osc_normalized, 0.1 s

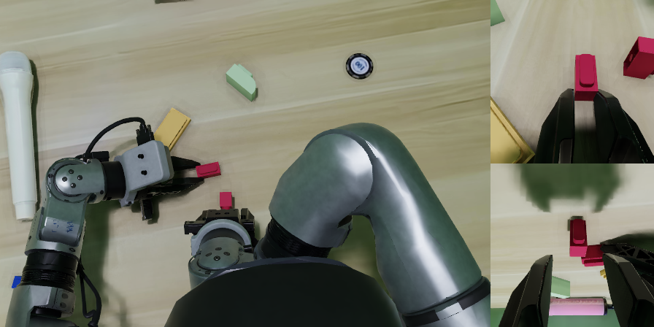R 186 41 59, 45 -4 -89, 7 100 -1, 37. L 253 80 11, 9 -87 -49, -100 -10 0, 15. Camera 112 24 707, 21 -2 -98, -10 -99 0

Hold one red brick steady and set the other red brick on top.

[0.029, 0.004, -0.039, 0.000, 0.000, 0.000, 0.07, 0.000, 0.000, 0.000, 0.000, 0.000, 0.000, 1.00]
